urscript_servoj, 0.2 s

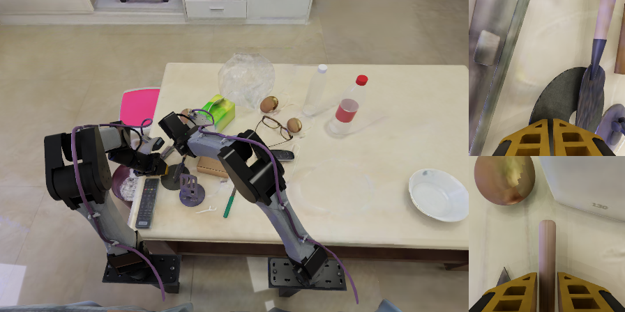R joints 48 133 98 -20 24 56, 430 137 29, 65 11 -75, -17 -95 -28, 11. L joints 16 107 58 -45 36 24, 305 215 14, 11 -58 -81, -16 -81 56, 0. Camera -134 -48 822, 53 3 -85, 3 -100 -2
servoj([0.8307, 2.3214, 1.7040, -0.3489, 0.4201, 0.9689]) # right
rq_move(224) # right
servoj([0.2744, 1.8633, 1.0114, -0.7782, 0.6296, 0.4202]) # left
rq_move(255) # left

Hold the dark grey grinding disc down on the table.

servoj([0.8066, 2.3285, 1.7007, -0.2517, 0.4519, 0.9705]) # right
rq_move(245) # right
servoj([0.2744, 1.8850, 1.0106, -0.7531, 0.5939, 0.4284]) # left
